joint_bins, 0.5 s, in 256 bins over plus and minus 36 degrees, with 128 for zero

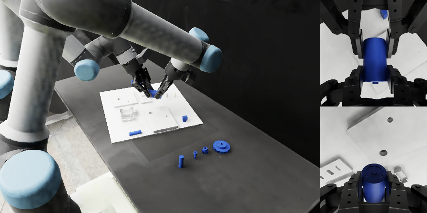R joints -178 -64 95 -101 -67 48, 534 3 117, -32 38 -87, -76 -64 0, 31. L joints -213 -77 130 -172 -98 15, 505 37 119, 32 -38 -87, -77 -64 0, 31. Camera 19 -702 660, 49 66 -57, 81 -59 0

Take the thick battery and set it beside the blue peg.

128 128 128 128 128 128 137 128 128 128 128 128 128 0
